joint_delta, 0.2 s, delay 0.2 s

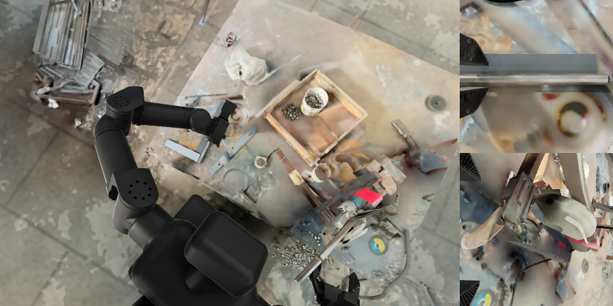R joints 61 -7 -45 -160 -29 41 28, 272 -335 231, 80 20 -56, 24 -97 1, 108. L joints -56 63 -87 -104 132 23 71, 364 328 24, 10 25 -96, 26 -94 -22, 28. Camera 133 33 1273, 17 14 -98, 66 -75 0

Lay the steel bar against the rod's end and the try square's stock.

L462515523444565558529524
